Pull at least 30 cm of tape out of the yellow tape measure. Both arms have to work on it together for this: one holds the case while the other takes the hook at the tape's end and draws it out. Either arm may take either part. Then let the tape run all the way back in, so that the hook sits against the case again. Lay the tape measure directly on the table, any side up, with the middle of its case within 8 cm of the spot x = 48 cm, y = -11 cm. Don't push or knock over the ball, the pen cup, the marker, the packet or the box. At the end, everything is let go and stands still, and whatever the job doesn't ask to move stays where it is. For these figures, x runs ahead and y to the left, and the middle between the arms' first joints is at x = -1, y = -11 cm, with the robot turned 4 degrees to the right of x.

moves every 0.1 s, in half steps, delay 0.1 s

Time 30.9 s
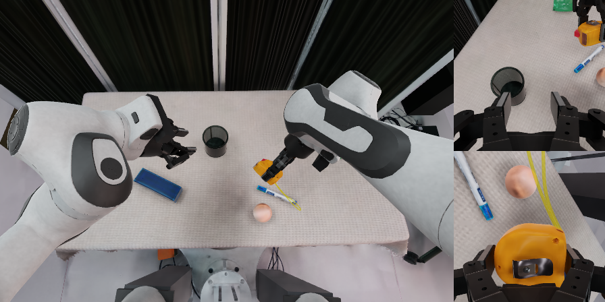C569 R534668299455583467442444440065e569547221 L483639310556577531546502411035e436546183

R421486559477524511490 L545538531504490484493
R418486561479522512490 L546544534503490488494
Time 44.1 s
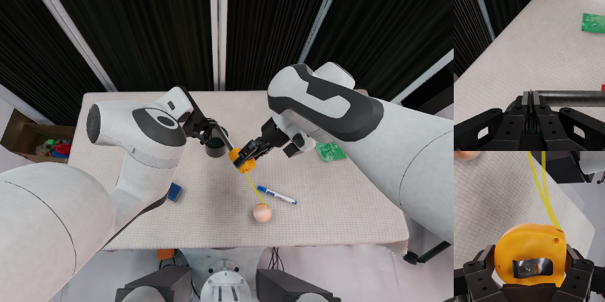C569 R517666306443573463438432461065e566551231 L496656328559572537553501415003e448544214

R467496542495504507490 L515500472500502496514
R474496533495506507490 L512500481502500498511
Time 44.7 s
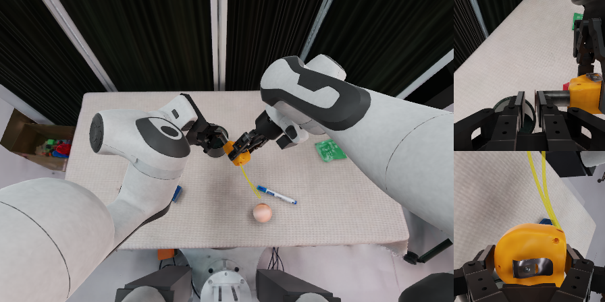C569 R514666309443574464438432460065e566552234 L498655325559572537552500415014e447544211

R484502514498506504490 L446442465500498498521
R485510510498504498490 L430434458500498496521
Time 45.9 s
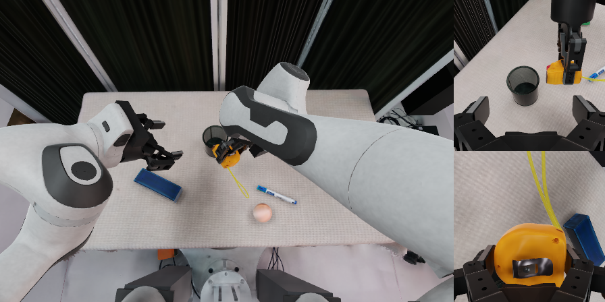C569 R507676311467592478421460452065e559552231 L472639310558571539554502416085e434547180

R510522485529500457490 L503502488496504498500
R510524487529500457490 L501502490
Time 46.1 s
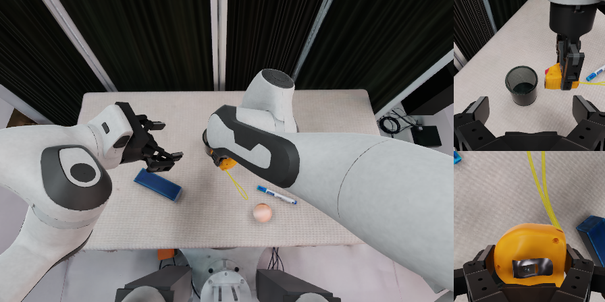C569 R506678310478596485418473450065e558551229 L472639310559571539554502416085e434547179

R507532489529500459490 L499502492
R507540489529500461490 L499500494
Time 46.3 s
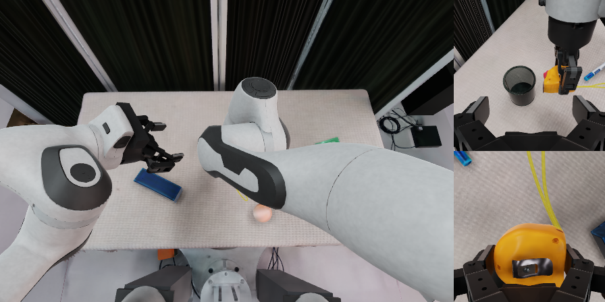C569 R506681309489599491415486449065e556551228 L472640309559571538553501415085e434547179

R507558493519500474490 L498500496
R508578497512500487490
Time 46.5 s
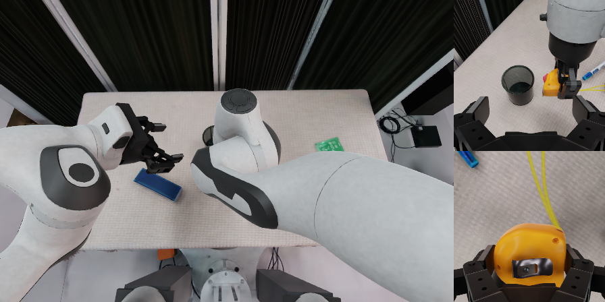C569 R505684307497600497414496448065e555551228 L472640309560571537553500415085e434547179

R511576505507498495490
R517582512504500496490
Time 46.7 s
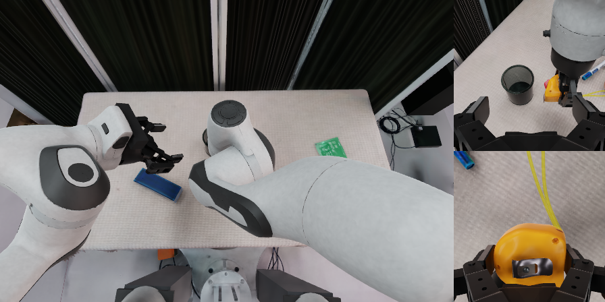C569 R505689306498600498415498448065e553553230 L472640309560571537553500415085e434547179

R516576514
R513568512
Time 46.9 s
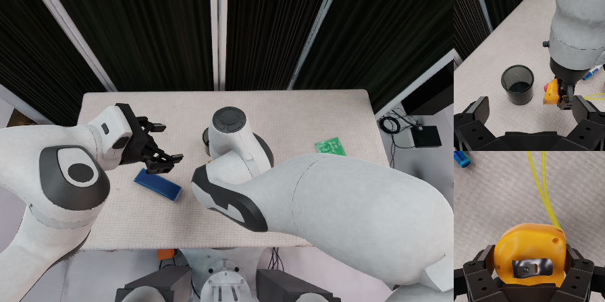C569 R506695307499600498414498448065e552555234 L472640309560571537553500415085e434547179

R509556511
R505546511
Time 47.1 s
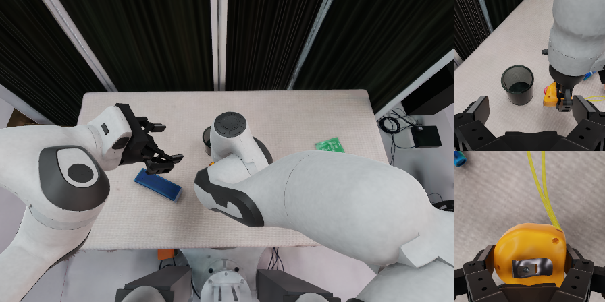C569 R506700306499600498414498449065e550557237 L472640309560571537553500415085e434547179

R505536513504498496490 Le512498501
R502528514504498496490 Le512498501
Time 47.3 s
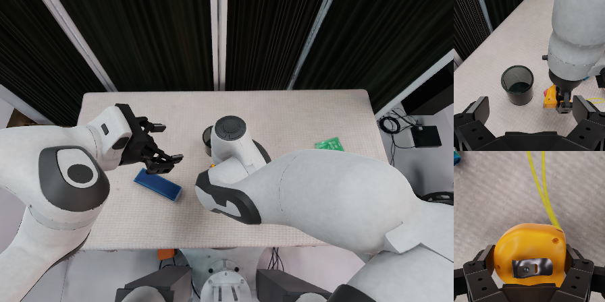C569 R506703306499600498414498449065e549558238 L472640308560571537553500415085e434547179

R502522516504498496490
R502520516506498499490
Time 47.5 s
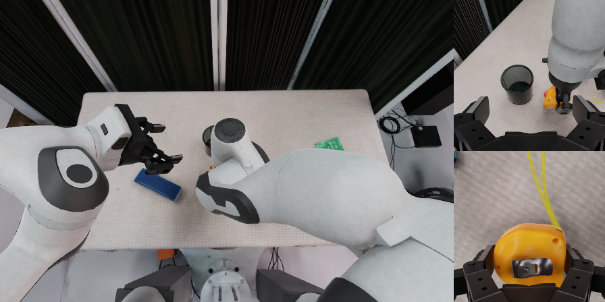C569 R506705306499600498414498448065e549559239 L472640308559571537553500415085e434547178

R502522518506498499490 L504500502
R504524517 L504500502
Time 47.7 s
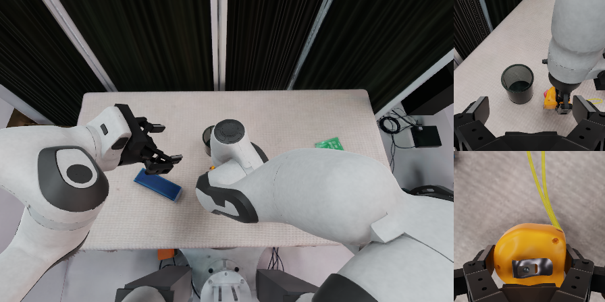C569 R506706306499600498414498448065e548560240 L472640308559572537553500415085e435547178

R504520515 L502500504
R504514515
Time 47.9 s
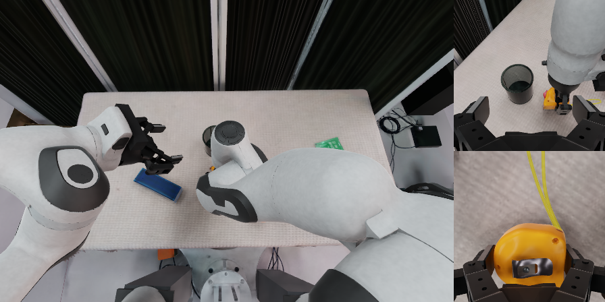C569 R506707306499600498414498448065e548560241 L472640308559572537553500415085e435547178

R504508517
R504504517
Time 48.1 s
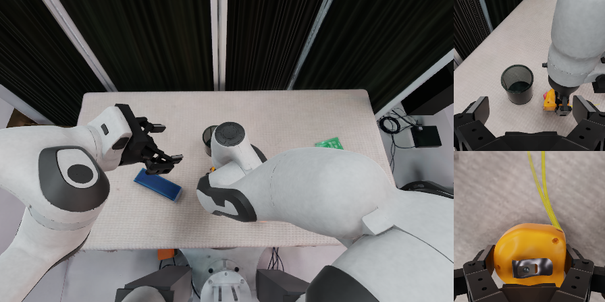C569 R506708306499600499415498448065e548561241 L472639308559571537553500415085e435547178

R502502514
R501502508
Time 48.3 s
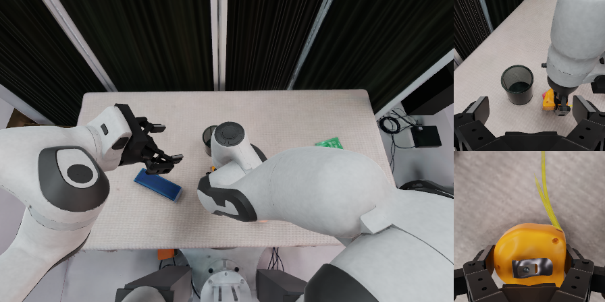C569 R507708307500600500415500448065e548561242 L472639308560571537553500415085e435547178

R500502504
hold
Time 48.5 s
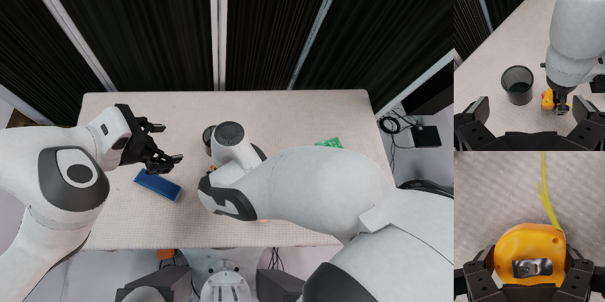C569 R507708308500600500415500448065e547561242 L472639308560571538553500415085e435547178

hold
hold
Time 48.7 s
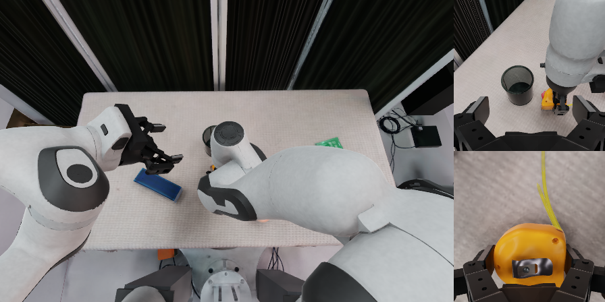C569 R506708308500600500415500448065e547561242 L472639308560571538553501415085e435547178

R500500498500500500521
R500500498500500500521
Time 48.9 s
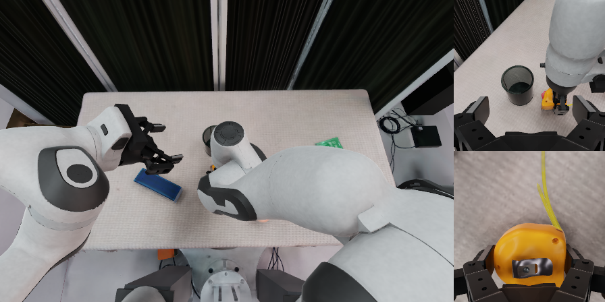C569 R506708308500600500415500448065e547561242 L472639308560571538553501415085e435547178

R500498498500500500521
R500496498500500500515
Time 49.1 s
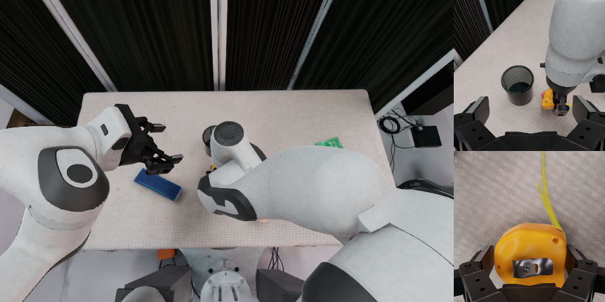C569 R506708308500600500415500448082e547561242 L472639308560571537553500415085e435547178

R502486498
R502476498
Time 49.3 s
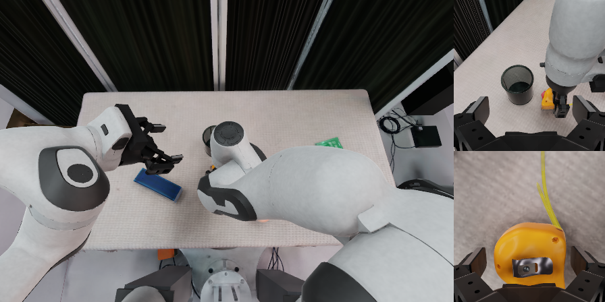C569 R506708308500600501415500448085e547561242 L472640308560571537553500415085e435547179

R502452498
R503428494
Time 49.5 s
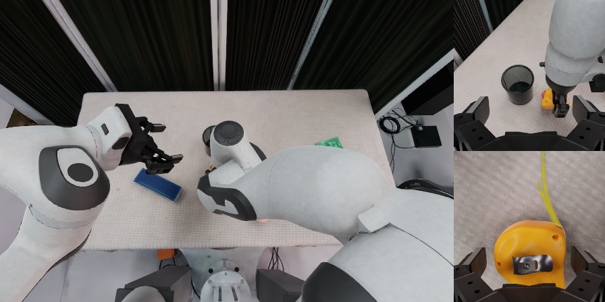C569 R506707309499600501415500448085e547561241 L472640309560571537553500415085e435547179

R505396491
R508372487
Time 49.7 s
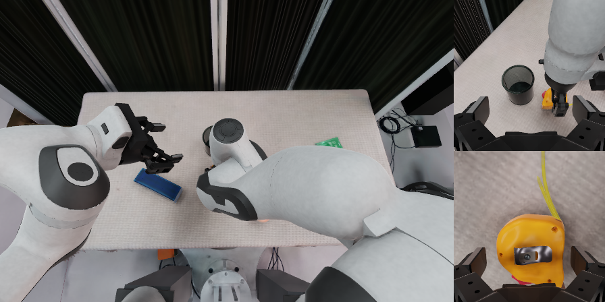C569 R506703310500600502415501448085e549559239 L472640309560571537553500415085e435547179

R508360483
R507358479
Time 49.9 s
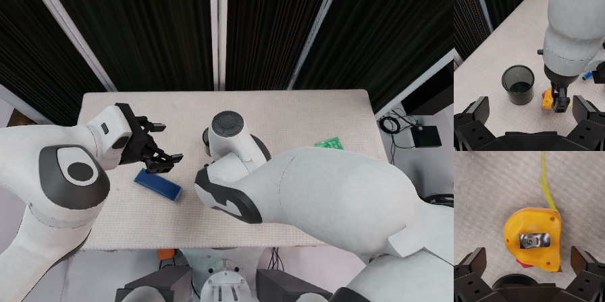C569 R506694311500600502415502448085e551555234 L472640309560571537553500415085e435547179

R505396474
R503438472494500501500
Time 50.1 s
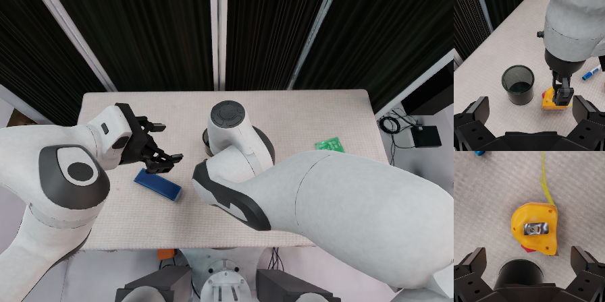C569 R506684312501600503415503448085e553552229 L472640309560571537553500415085e435547179

R501474470492500503500
R501496470492500503500
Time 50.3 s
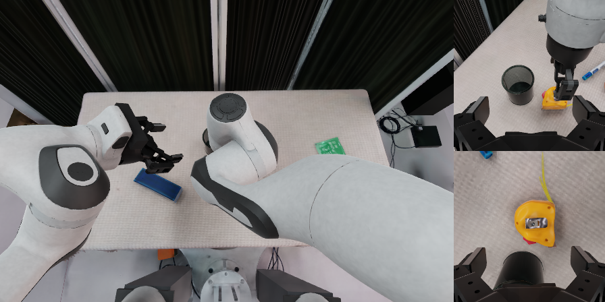C569 R506681312501600504415503448085e555551227 L472640309560571537553500415085e435547179

R501502472492500503500
R501502472492500503500
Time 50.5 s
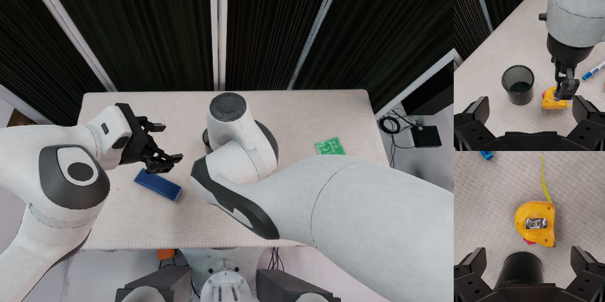C569 R506681311501600503415503448085e555551227 L472640309560571537553500415085e435547179

R501500476494500503500
R502496484
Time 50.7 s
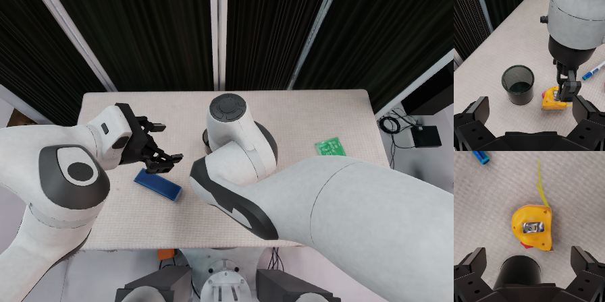C569 R506682309501600501414501448085e555551227 L472640309560571537553500415085e435547179

R505494493
R506492497
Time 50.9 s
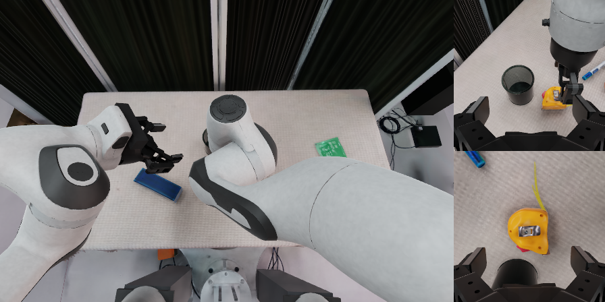C569 R506682308500600500414500448085e555551226 L472640309560571537553500415085e435547179

R506492499
R502492498
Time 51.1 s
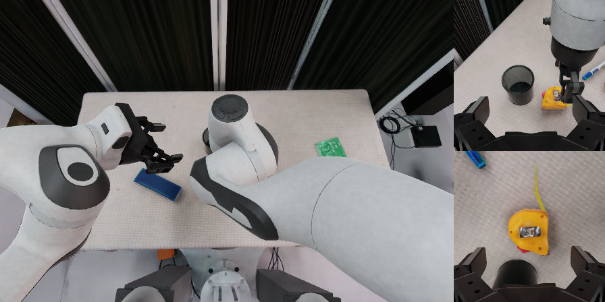C569 R507681308500600500415500448085e555550226 L472640309560571537553500415085e435547179

R500496498
hold
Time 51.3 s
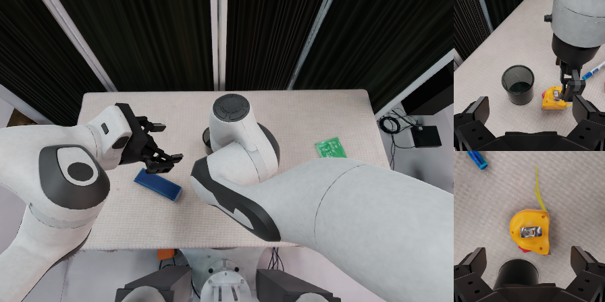C569 R507681308500600500415500448085e555550225 L472640309560571537553500415085e435547179

hold
hold
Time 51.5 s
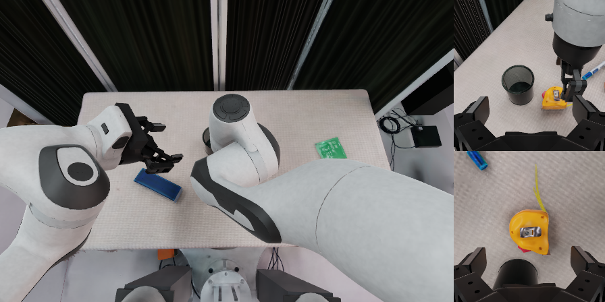C569 R507680308500600500415500448085e555550225 L472640309560571537553500415085e435547179

hold
hold
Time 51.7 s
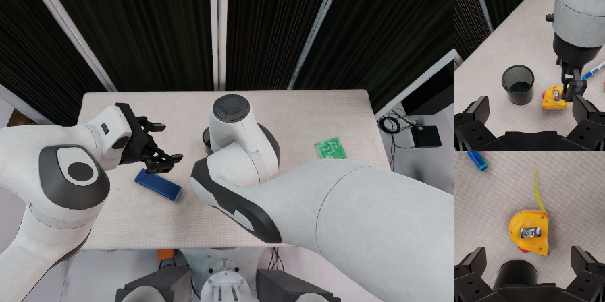C569 R507681308500600500415500448085e555550225 L472640309560571537553500415085e435547179

hold
hold
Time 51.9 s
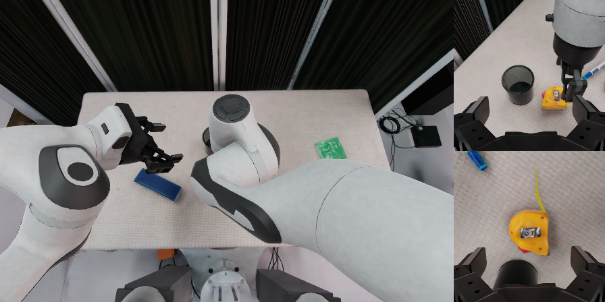C569 R507681308500600500415500448085e555550225 L472640309560571537553500415085e435547179

hold
hold
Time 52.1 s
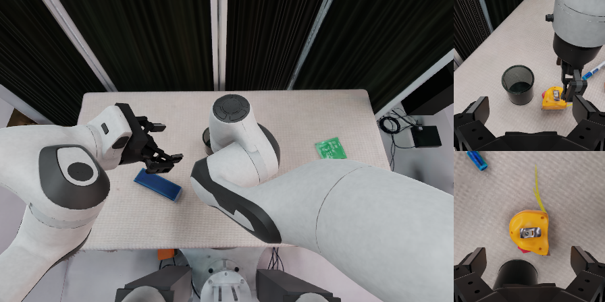C569 R507681308500600500415500448085e555550225 L472640309560571537553500415085e435547179

hold
hold
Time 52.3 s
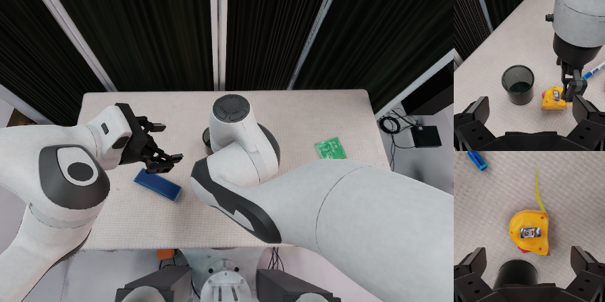C569 R507681308500600500415500448085e555550225 L472640309560571537553500415085e435547179

hold
hold
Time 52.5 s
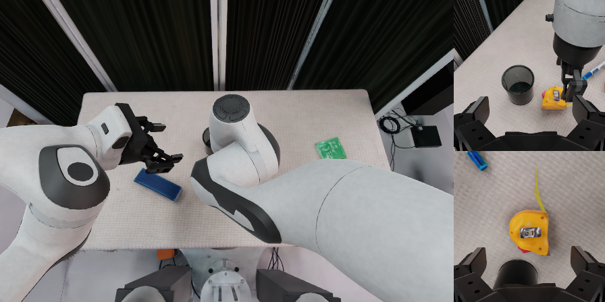C569 R507681308500600500415500448085e555550225 L472640309560571537553500415085e435547179

hold
hold
